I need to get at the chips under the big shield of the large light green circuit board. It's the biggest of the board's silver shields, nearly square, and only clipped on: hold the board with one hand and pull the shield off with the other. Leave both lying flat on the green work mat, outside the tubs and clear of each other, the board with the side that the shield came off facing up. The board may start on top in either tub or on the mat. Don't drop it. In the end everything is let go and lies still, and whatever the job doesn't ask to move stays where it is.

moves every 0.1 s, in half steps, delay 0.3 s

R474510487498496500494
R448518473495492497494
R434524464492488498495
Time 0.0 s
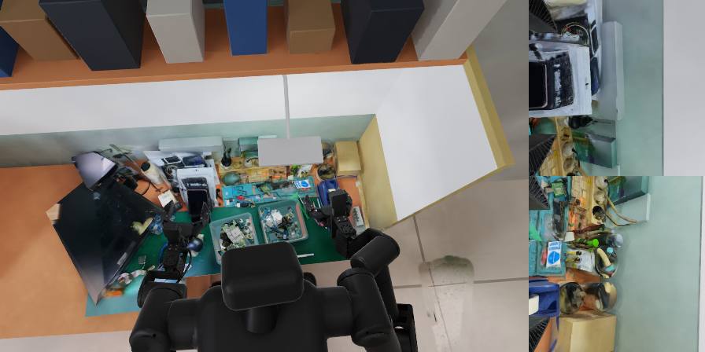C570 R552769335485561578598501519108e589750216 L436767330505528596600500494108e430742183

R431520466494488499492e525490509
R433520466495488497494e530490512
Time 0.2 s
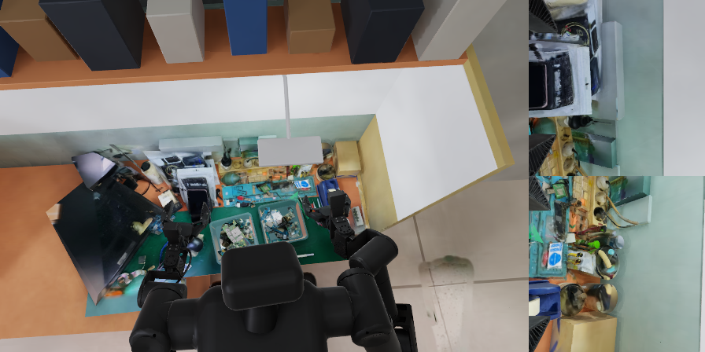C570 R549770334484562577598500520106e588750216 L436767330505528596600500494108e430742183

R434528462493486496500
R434526464492488498493
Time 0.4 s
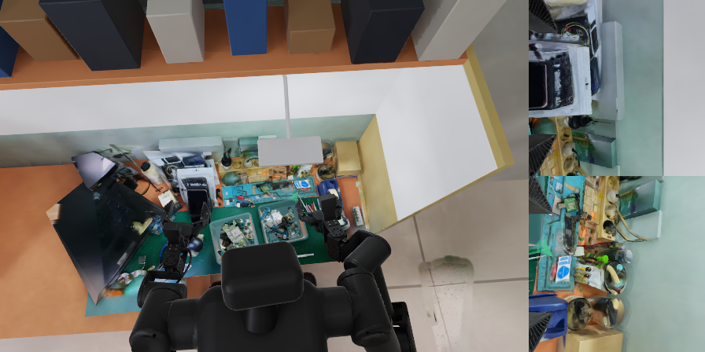C570 R541772330482563575597500524102e589750217 L436767330505528596600500494108e430742183

R434524464492488498494
R433522468494490499500e502506523
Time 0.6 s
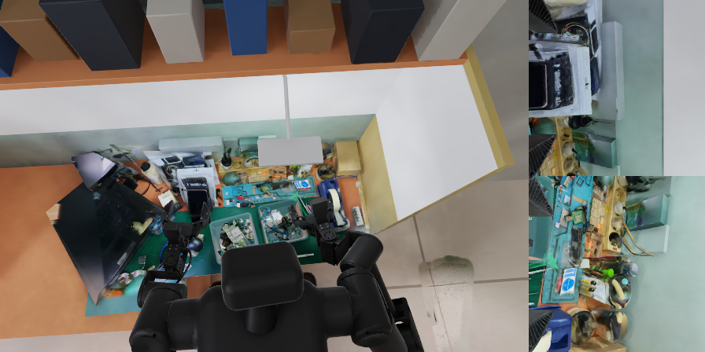C570 R537774327480565573596499527098e591750218 L436767330505528596600500494108e430742183

R435522469494490499493e505506527
R434526464493486496494
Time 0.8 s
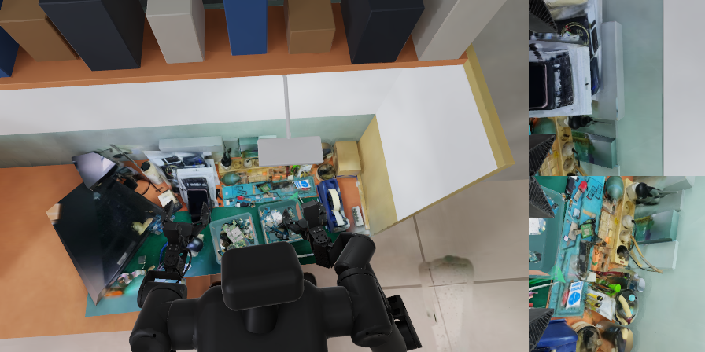C570 R530777324478567570595499531095e590751219 L436767330505528596600500494108e430742183

R433522466495488497495
R433520468494490499492
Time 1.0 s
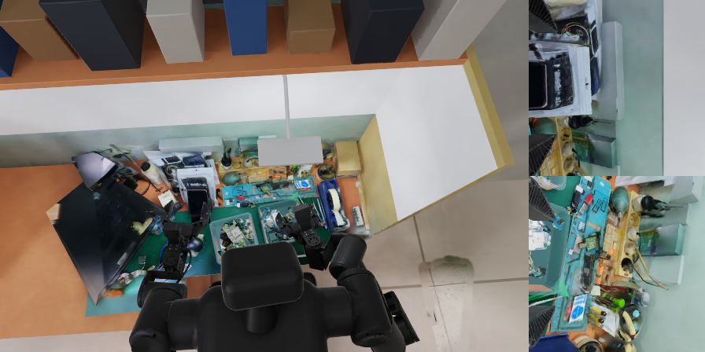C570 R523780320476569568594499535091e589752222 L436767330505528596600500494108e430742183

R432522464494488499494e484512527
R433522466494488499500e489512533
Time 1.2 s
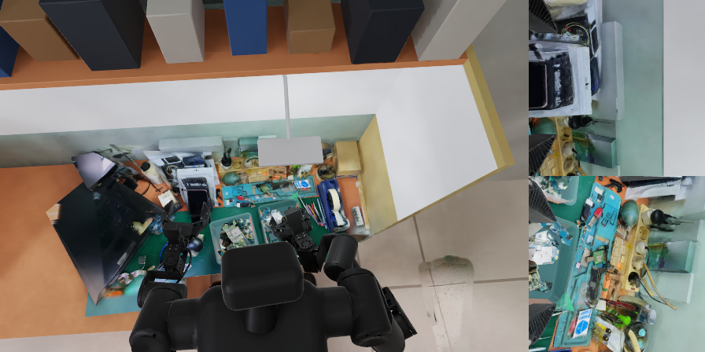C570 R518782317475571566593498538088e588753223 L436767330505528596600500494108e430742183

R435524467492488498493
R433524466492488498494
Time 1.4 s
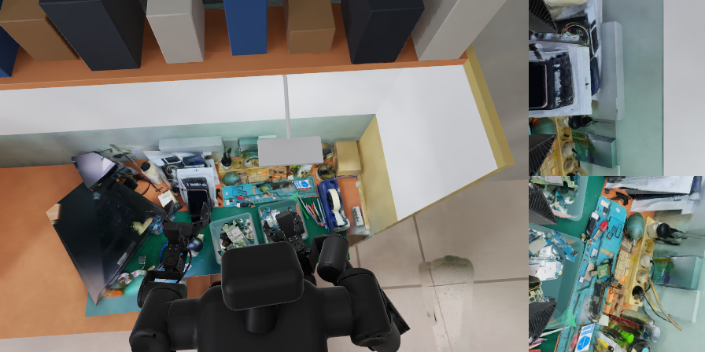C570 R510784313472572563591499541083e585755225 L436767330505528596600500494108e430742183

R433522466494488499495e472514527
R433522466495488497493e477512532
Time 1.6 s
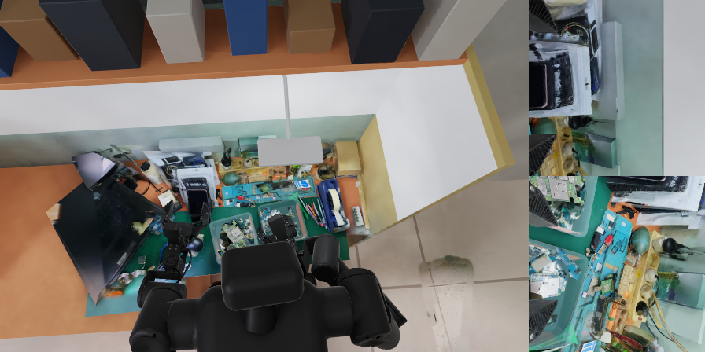C570 R504787310471574560589499545081e582756228 L436767330505528596600500494108e430742183

R435522467495488497494
R437518469494490499495
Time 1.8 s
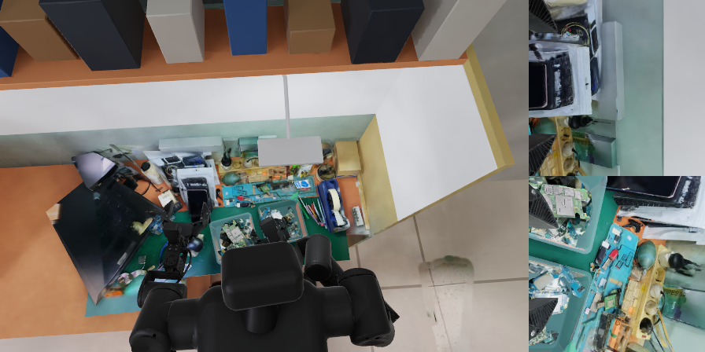C570 R499788307469576558588499548078e580757229 L436767330505528596600500494108e430742183

R459512480496494499500
R466510485498494500494e496504530
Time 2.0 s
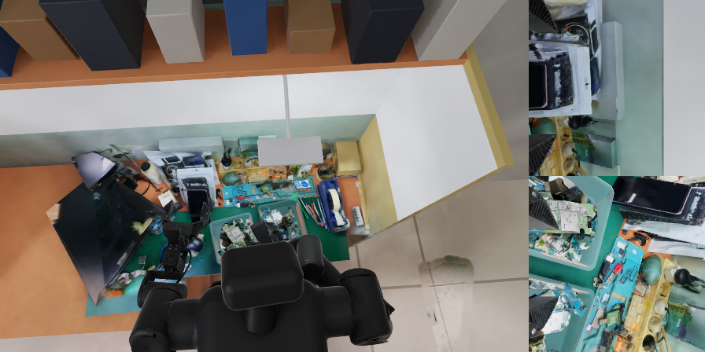C570 R492791303468577554585499552073e576759232 L436767330505528596600500494108e430742183

R470510486498496500494e499502535
R472512486498494498500
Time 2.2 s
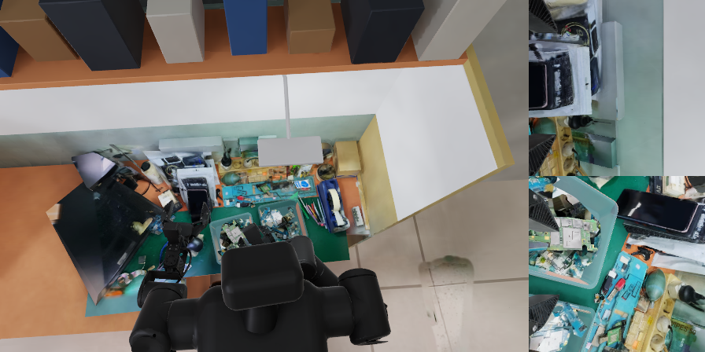C570 R488793301467578553584499554072e574759233 L436767330505528596600500494108e430742183

R476510487496494497500
R480506490
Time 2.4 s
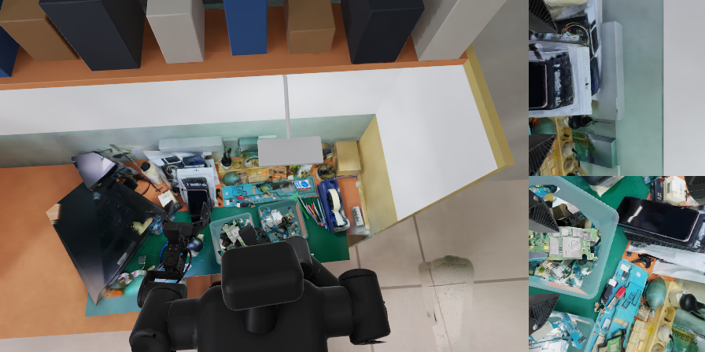C570 R484794299466579551583500555068e573760236 L436767330505528596600500494108e430742183

R483504493e498502518
R485504493e504500521
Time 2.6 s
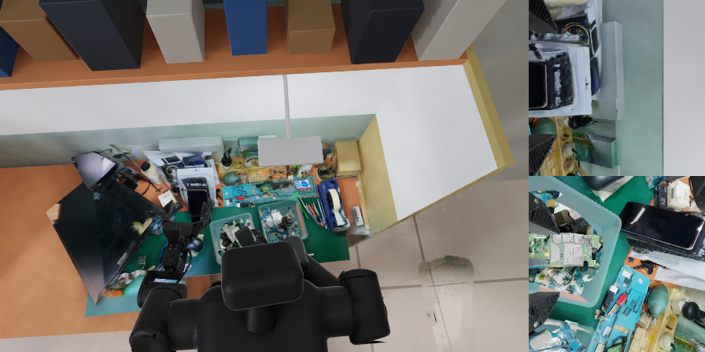C570 R482795298466580550582500557066e572760237 L436767330505528596600500494108e430742183

R489506496500496498500
R489506494
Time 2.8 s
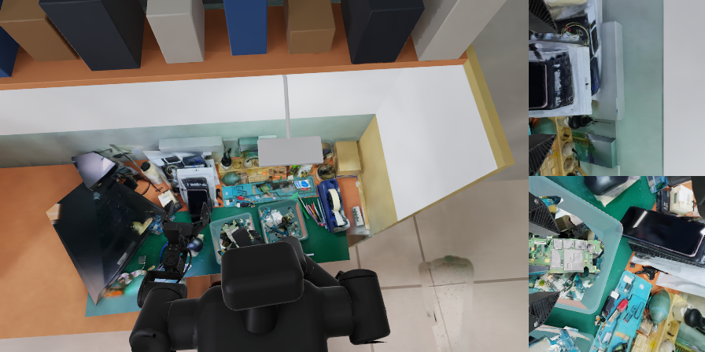C570 R480795297466580549582500557066e571760238 L436767330505528596600500494108e430742183

R489504494498498500500
R489502494
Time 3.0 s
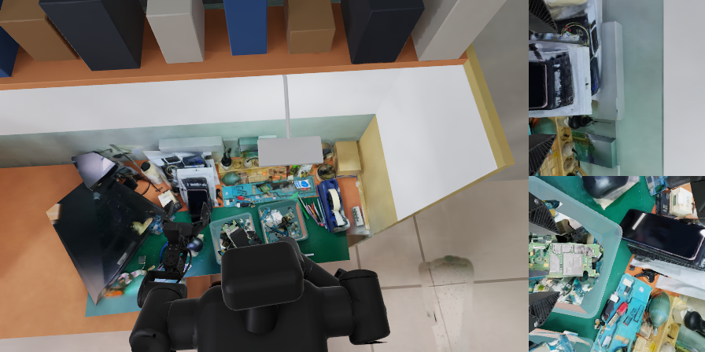C570 R479796296466580549582500558066e571761240 L436767330505528596600500494108e430742183

R494502499
Re502500509
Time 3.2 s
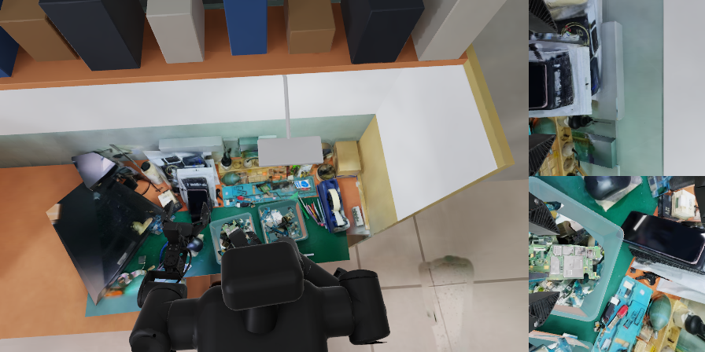C570 R478796296465580548581500558066e570761240 L436767330505528596600500494108e430742183

hold
hold
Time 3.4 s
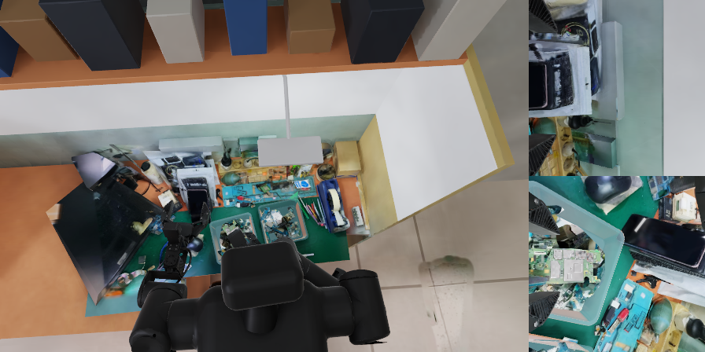C570 R477796295465581548581500558066e570761240 L436767330505528596600500494108e430742183

hold
hold
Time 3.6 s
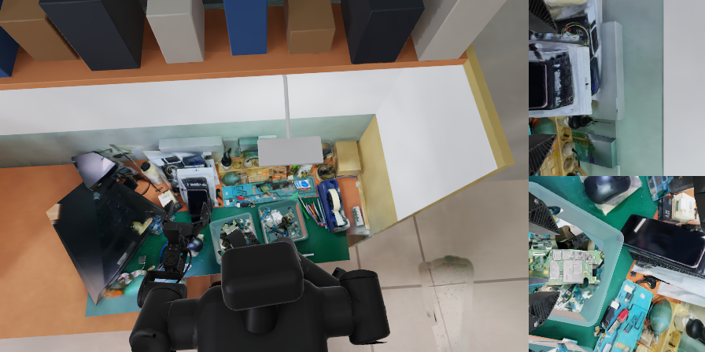C570 R477796295465580548581500558066e570761241 L436767330505528596600500494108e430742183

hold
hold
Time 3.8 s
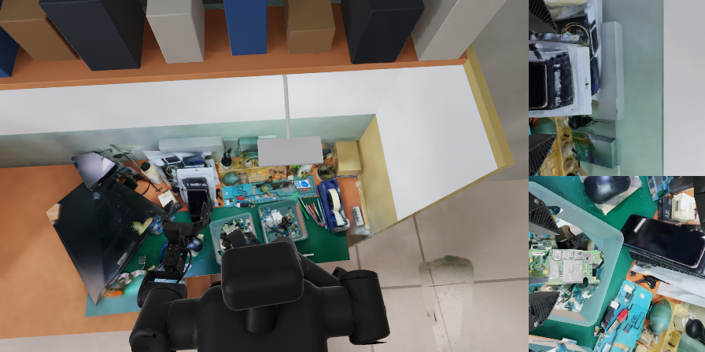C570 R477796295465581548581500558066e570761241 L436767330505528596600500494108e430742183

R495518497
R489534496
R489534492
R495528495
R498524498
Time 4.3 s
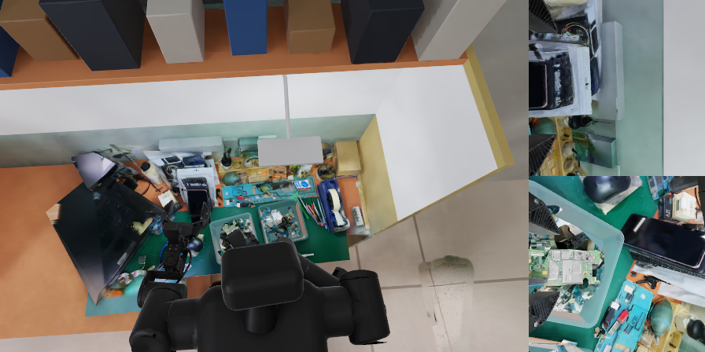C570 R476798295465580548581500558066e571761241 L436767330505528596600500494108e430742183

R502522500
R500516500
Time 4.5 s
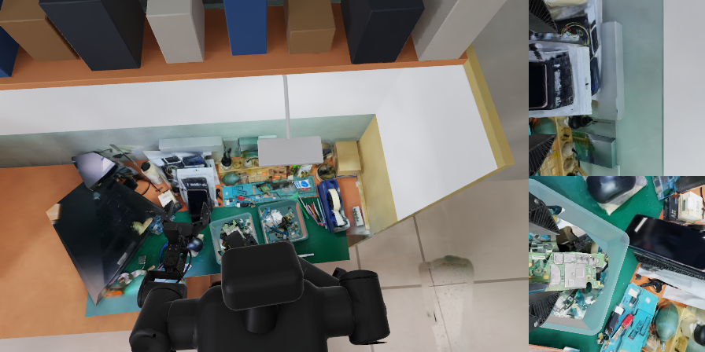C570 R475802295465580548581500558066e572760241 L436767330505528596600500494108e430742183

R500514500
R500508500
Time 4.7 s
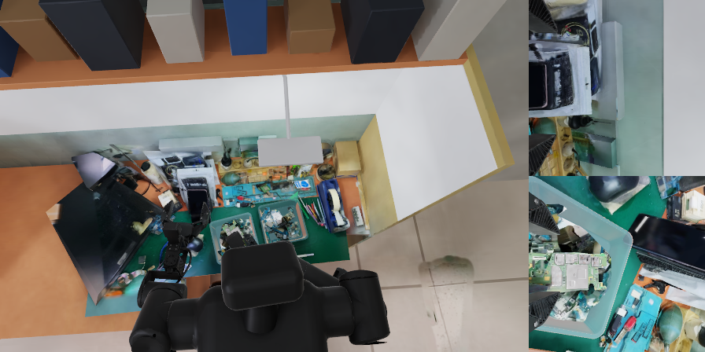C570 R475804295465581548581500558066e572760241 L436767330505528596600500494108e430742183

R500510500e507498514
R498512500e509498514
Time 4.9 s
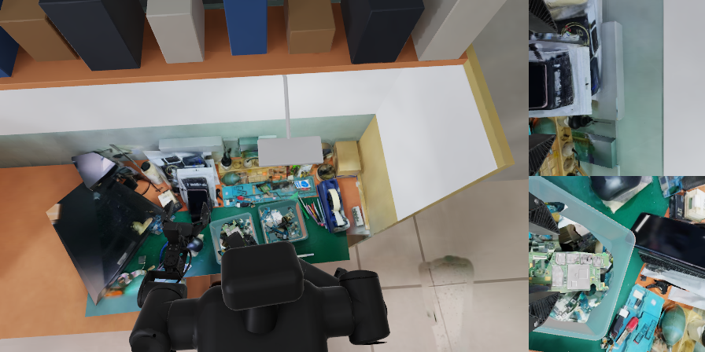C570 R475806295465581548581500558066e573760242 L436767330505528596600500494108e430742183

R502514500
R500508500
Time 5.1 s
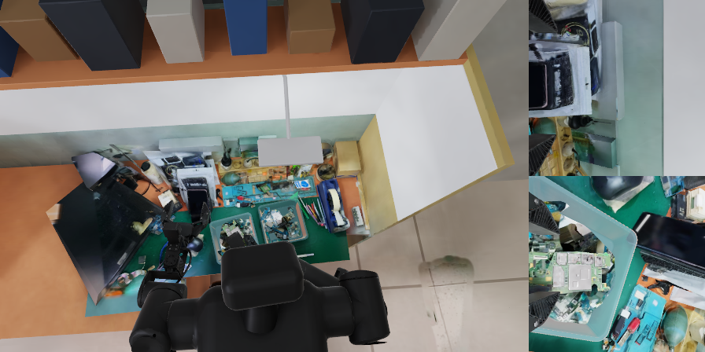C570 R475806295465581548581500558066e573760242 L436767330505528596600500494108e430742183

R500502500500500500494
R500500500500500500494
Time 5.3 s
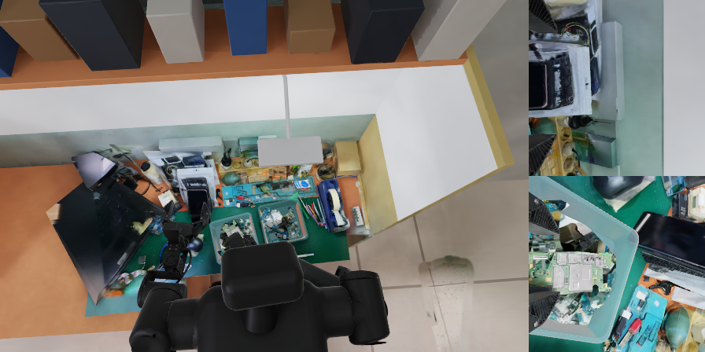C570 R475808295465581548581500558066e574760243 L436767330505528596600500494108e430742183

R500500500500500500488
R498500500500500500488
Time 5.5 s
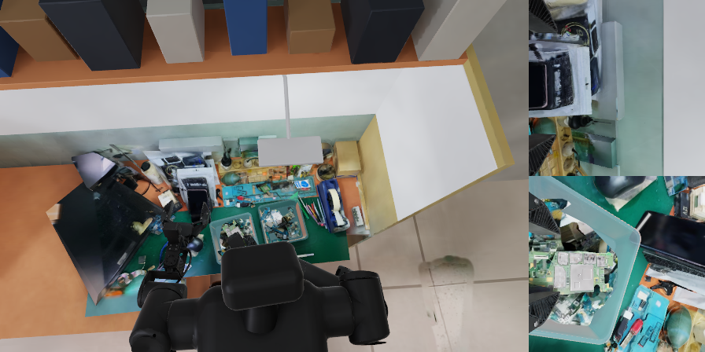C570 R475808295465581548581500558065e574760243 L436767330505528596600500494108e430742183

R498500500500500500488
R498498500500500500488
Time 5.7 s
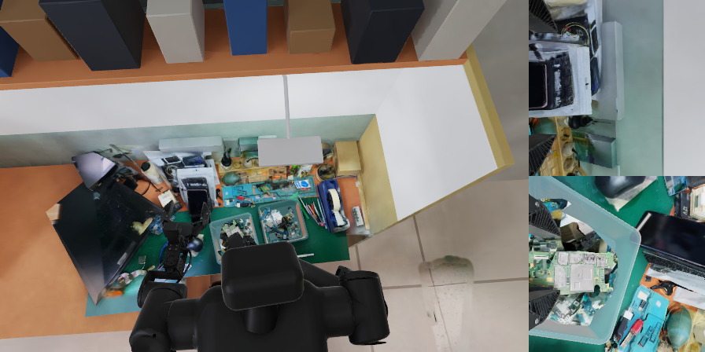C570 R475808295465581548581500558059e574760243 L436767330505528596600500494108e430742183

R498498500500500500488
R498498500500500500488
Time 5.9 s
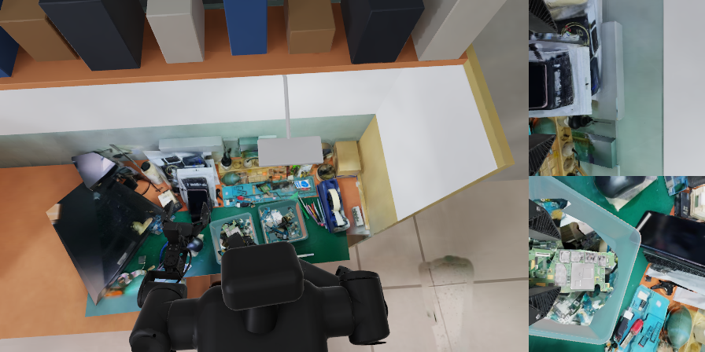C570 R476809295466581548581500558052e574760243 L436767330505528596600500494108e430742183

R498498500500500502494
R498498500500500502494
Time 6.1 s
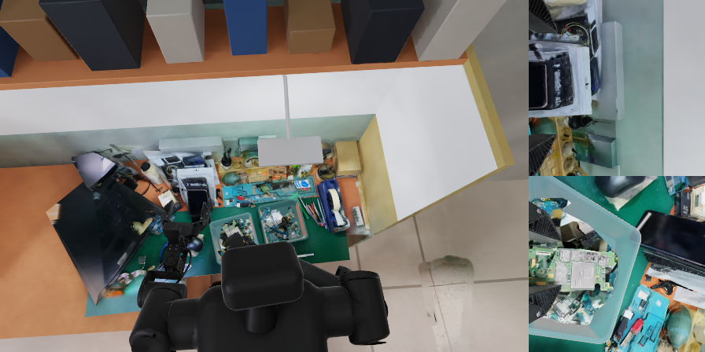C570 R476808295466581548581500558051e574760243 L436767330505528596600500494108e430742183

R498500500500500500494
R500500500500500500504
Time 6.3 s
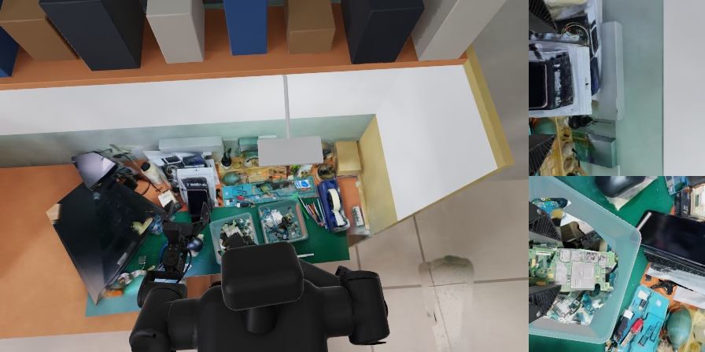C570 R475808295466581548581500558051e574760243 L436767330505528596600500494108e430742183

hold
hold
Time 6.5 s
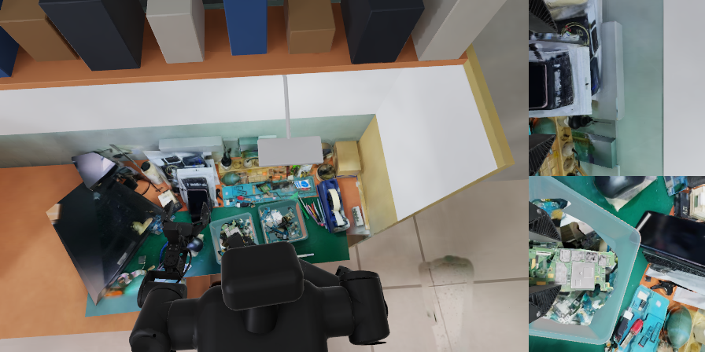C570 R476808295465581548581500558051e574760243 L436767330505528596600500494108e430742183

R500468500 L524510491489506502490
R500438502 L547520481478512506490
R493446505 L537506487485510505492e453494511
R500464510507494497500 L539506489487512506487e447498518
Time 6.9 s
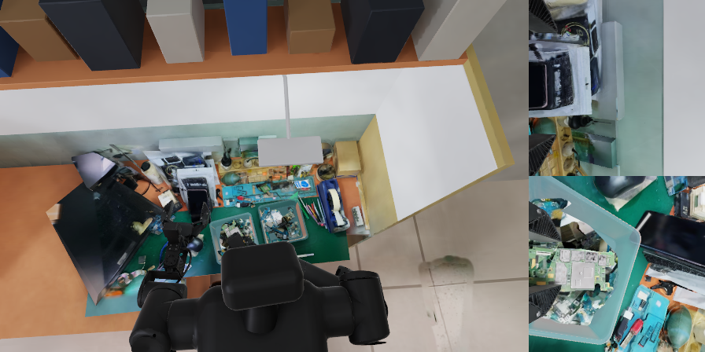C570 R476808294466581548581500558051e574760243 L436768329506530595600500494108e430741183

R510470512512486490500 L553518482478516508490
R511470527521480488500 L564518478474518507483
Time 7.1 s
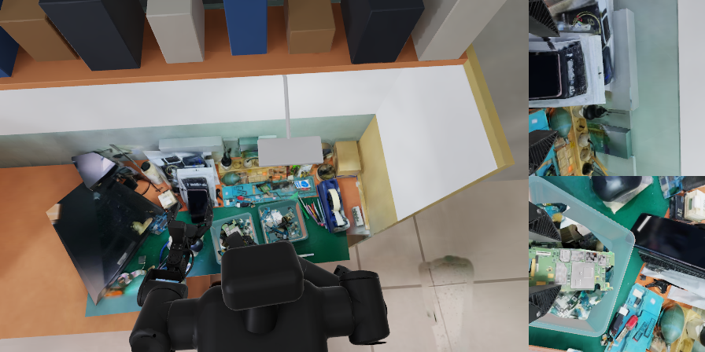C570 R476802295466581548581500559051e573760243 L441771327509537592599502490101e427741184

R516478532524476484500 L565510482476518506487
R521486529524474482500 L563512482476516506483
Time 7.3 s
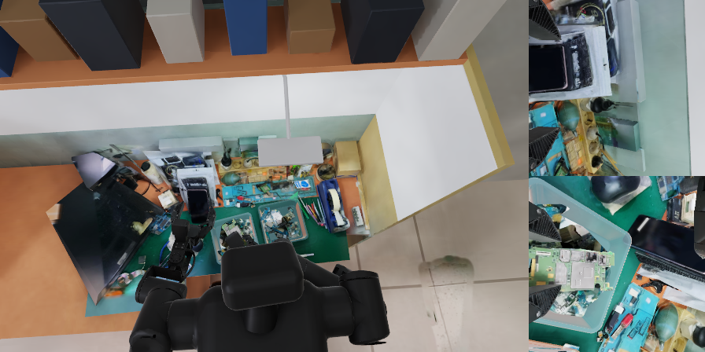C570 R477800295466581548579496561051e572760244 L445773325512544589599503485095e422741186

R519486528524474484500 L562512484478516506488
R521486529524474482500 L564510484478518506483e512552592
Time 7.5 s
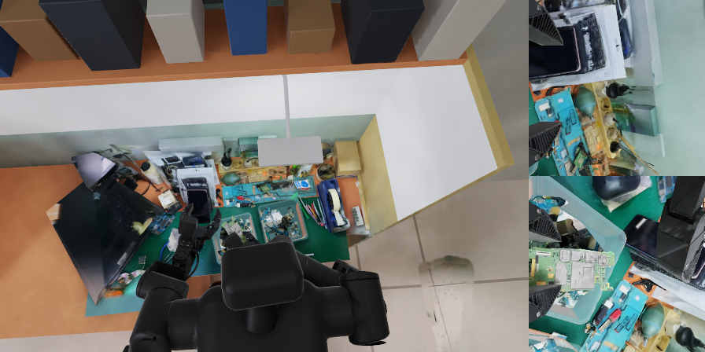C570 R479797298467578552572485568051e573760249 L452776322517555582597504477083e420745192

R521486529524474482500 L564510484476518507488e530554606
R511490518514486491500e517480550 L535498499489510504492
